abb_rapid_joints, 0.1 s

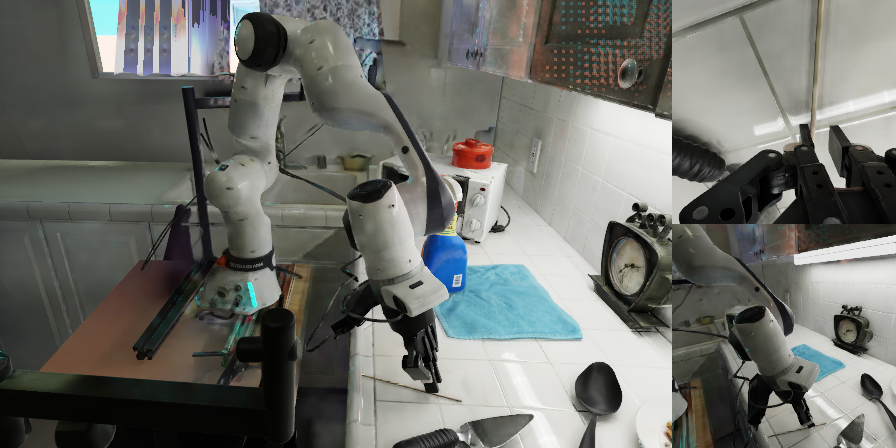R joints -13 14 -34 -134 47 158 -65, 396 -423 226, 33 -11 -94, 34 94 0, 19. Camera 254 -977 741, -3 92 -39, 100 3 0
MoveAbsJ [-12.9,14.0,-33.6,-133.9,47.2,158.0,-65.1], vmax, fine, tool0;
g_MoveTo 18.7;

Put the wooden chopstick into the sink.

MoveAbsJ [-14.4,15.6,-32.2,-132.8,49.9,157.8,-68.3], vmax, fine, tool0;
g_MoveTo 18.0;
